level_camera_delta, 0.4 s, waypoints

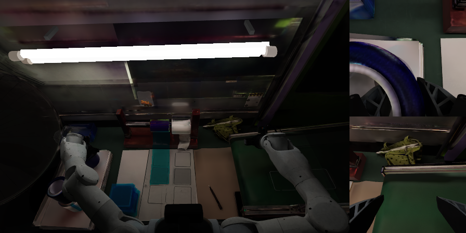R 432 925 556, -4 81 58, 100 0 6, 80. L -575 1058 557, 1 96 26, 100 0 -1, 30. Camera 1245, -3 77 63, 100 3 0

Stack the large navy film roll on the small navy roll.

R500500500 L496350463500500500470
